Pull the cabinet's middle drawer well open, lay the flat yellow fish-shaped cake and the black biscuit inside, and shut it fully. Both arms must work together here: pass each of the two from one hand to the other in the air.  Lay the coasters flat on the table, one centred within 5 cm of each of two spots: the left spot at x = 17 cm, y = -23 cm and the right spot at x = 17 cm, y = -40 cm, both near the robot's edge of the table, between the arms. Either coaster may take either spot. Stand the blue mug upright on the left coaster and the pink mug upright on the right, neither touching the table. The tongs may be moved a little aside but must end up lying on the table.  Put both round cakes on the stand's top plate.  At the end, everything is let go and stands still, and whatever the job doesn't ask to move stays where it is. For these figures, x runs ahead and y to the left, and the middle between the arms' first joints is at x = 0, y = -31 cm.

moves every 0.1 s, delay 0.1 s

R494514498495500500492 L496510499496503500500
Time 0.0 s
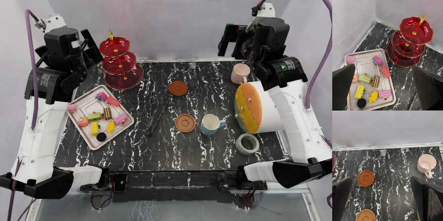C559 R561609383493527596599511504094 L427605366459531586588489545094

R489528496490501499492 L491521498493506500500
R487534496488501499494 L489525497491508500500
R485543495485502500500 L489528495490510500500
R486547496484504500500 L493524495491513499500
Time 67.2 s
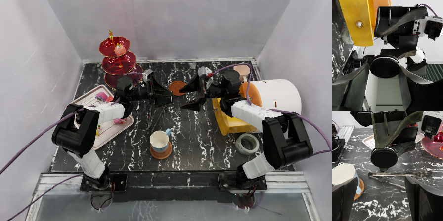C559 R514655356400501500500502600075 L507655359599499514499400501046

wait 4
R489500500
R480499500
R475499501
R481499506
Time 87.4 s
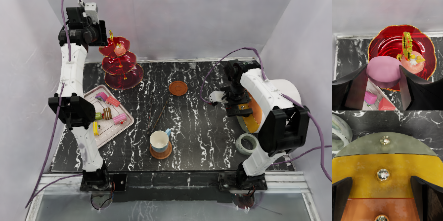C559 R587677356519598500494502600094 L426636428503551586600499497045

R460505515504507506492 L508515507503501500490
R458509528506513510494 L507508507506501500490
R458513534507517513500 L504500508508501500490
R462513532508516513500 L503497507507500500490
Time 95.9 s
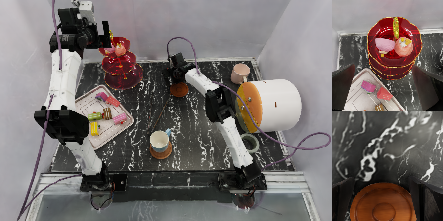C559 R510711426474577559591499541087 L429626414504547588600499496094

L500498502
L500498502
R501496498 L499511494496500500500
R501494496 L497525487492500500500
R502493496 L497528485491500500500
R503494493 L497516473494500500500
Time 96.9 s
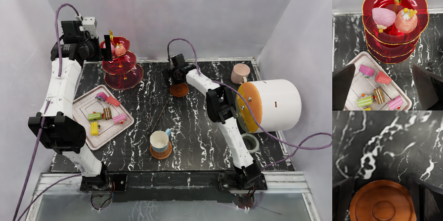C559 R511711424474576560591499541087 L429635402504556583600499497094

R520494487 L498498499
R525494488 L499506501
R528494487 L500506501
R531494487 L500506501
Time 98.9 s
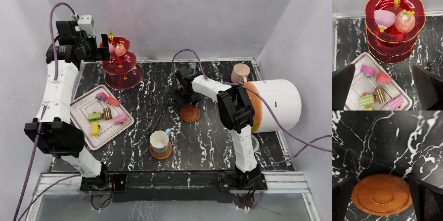C559 R526713379490597524591499542087 L428632401504554584600499496094

R507496440495501497500
R505495444497501498500
R504495445
R501495451
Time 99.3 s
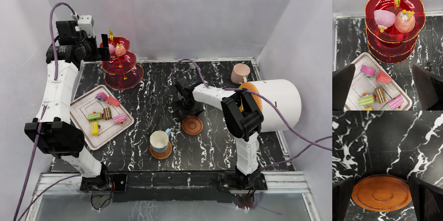C559 R528713360493598516591499542087 L428632401504554584600499496094

R500494466
R501495472
R501495477503501500500
R502495477503501500500
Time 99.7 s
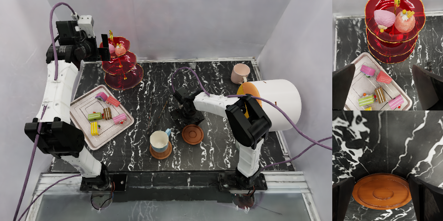C559 R527713349493599515591500542087 L428632401504554584600499496094

R503495477
R503495485
R504495488
R504495490503501499500
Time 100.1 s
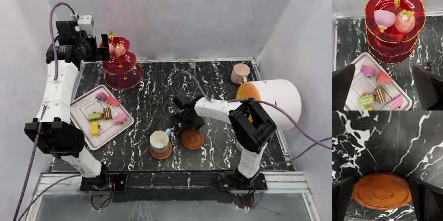C559 R527713343493599515591501542087 L428632401504554584600499496094

R505495489
R505495488
R505496488
R505496488
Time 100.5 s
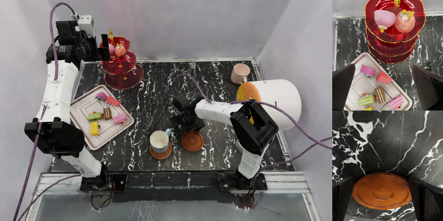C559 R527713340492599515591501541087 L428632401504554584600499496094

R505496490
R505496493
R506496496
R506496497
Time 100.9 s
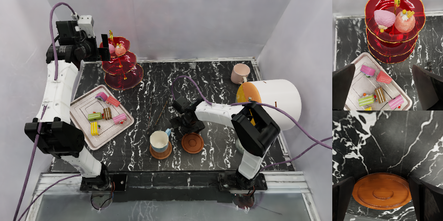C559 R527713338493599515591501541087 L428632401504554584600499496094

R506496497
R506496497
R505496498
R503497499
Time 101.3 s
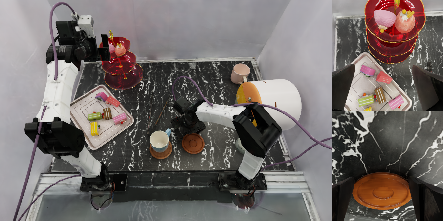C559 R527712337493598517591500541087 L428632401504554584600499496094

R502499500
R502501499
R501501499
R501501499
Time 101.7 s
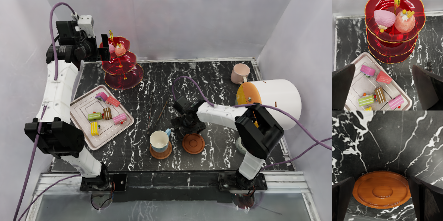C559 R528711338493598518591499541087 L428632401504554584600499496094

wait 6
R500489501
R498478504
R502470517502500501460
R505465531505500503460
R508470533506500504460
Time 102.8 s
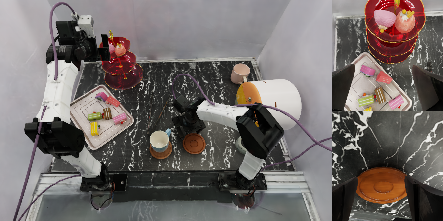C559 R528708338494598517591498541062 L428632401504554584600499496094

R514476539506499503486
R516480541507498503490
R517481546508498504500
R512485538507497504500
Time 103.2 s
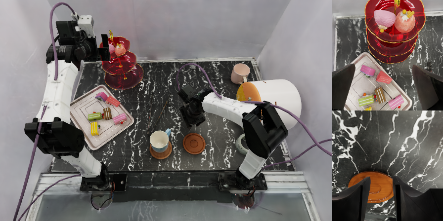C559 R532702348493597522592498539035 L428632401504554584600499496094

R510486540507497504500
R508487543508496505500
R510486551509497506500
R509491543507498505500
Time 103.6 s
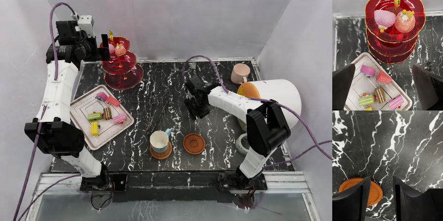C559 R538698357492596527592497538035 L428632401504554584600499496094

R509492544507497505500
R508492544507496505500
R511489552509496506500
R509490545508497505500
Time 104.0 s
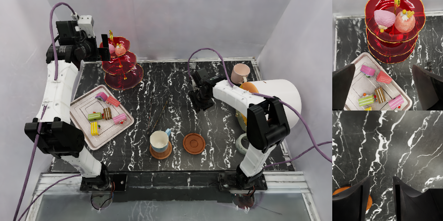C559 R542696367490594531593498538035 L428632401504554584600499496094

R511490544509497505500
R512490544509497505500
R515488550510497506500
R514490545509498505500
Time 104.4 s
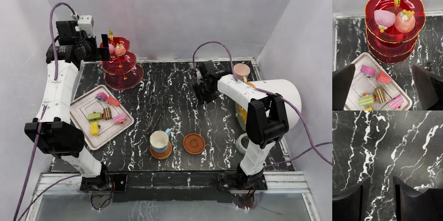C559 R547694377488592537593498537035 L428632401504554584600499496094

R516490544509497505500
R516489544509496505500
R520487549510496505500
R518489543510497505500
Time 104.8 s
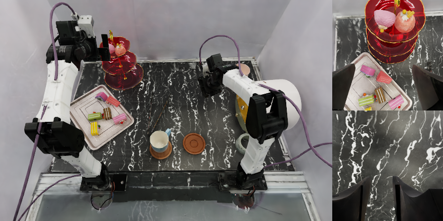C559 R553692387486590541593498536035 L428632401504554584600499496094

R520489541510497505500
R520489540510496505500
R525486546511496505500
R521488540510497504500
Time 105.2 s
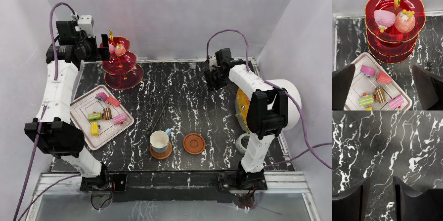C559 R560689396484587546594499535035 L428632401504554584600499496094

R523488539511497504500
R523488539511496505500
R528486544512496505500
R525488539511496504500
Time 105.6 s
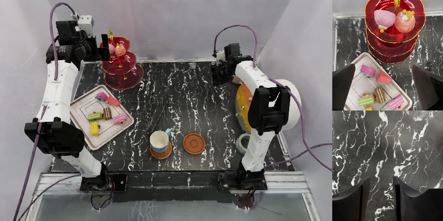C559 R568687403482584551594499534035 L428632401504554584600499496094

R527488538511496504500
R525487538511496504500
R529485543512496505500
R525488535510496504500
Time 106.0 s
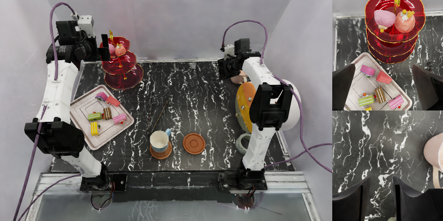C559 R577685412481581556594499534035 L428632401504554584600499496094

R527489533510496504500
R524490531509496504500
R522489532510496504500
R523491528508496504500
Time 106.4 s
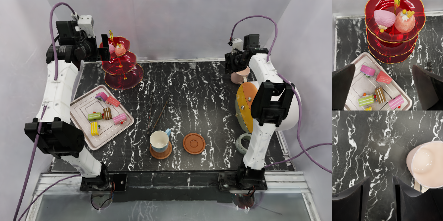C559 R585682420479576562594499533035 L428632401504554584600499496094

R519494522507496503500
R514497520506496503500
R510502516505496502500
R509504515505496502500
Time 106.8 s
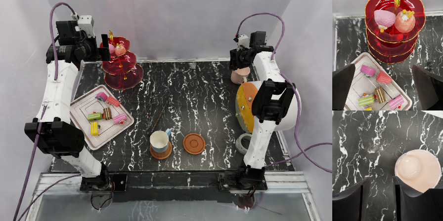C559 R590681425478573564595500533035 L428632401504554584600499496094

R509505514505496502500
R510503515506497502500
R511502517507497502500
R511501518508497501500
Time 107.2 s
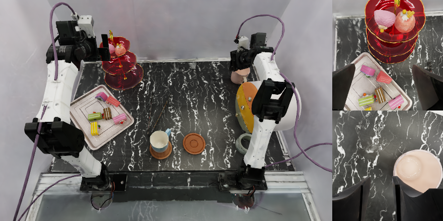C559 R591684426477574563594501533035 L428632401504554584600499496094

R509500518508497501500
R508499516507497501500
R506498515507497501500
R506497514506497501500
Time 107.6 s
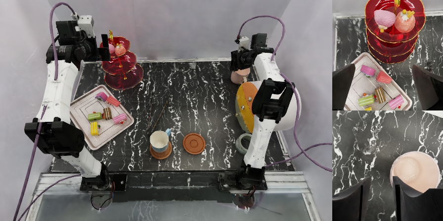C559 R592685427477573564594501533035 L428632401504554584600499496094

R506497514506497501500
R506497513506497501500
R506497511506497501500
R504495508504498500500
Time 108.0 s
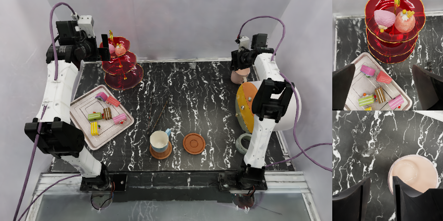C559 R593685429475572565594501534035 L428632401504554584600499496094

R501494505503499500500
R498496503
R497500500
R498501498
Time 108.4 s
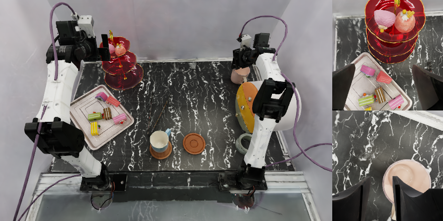C559 R594684431474569568594500535035 L428632401504554584600499496094

R498502498
R498502498
R498501498
R499502498
R500502498
R500502498
R500502498
R500502498
R500507500
R501512502
R501517503
R502520505
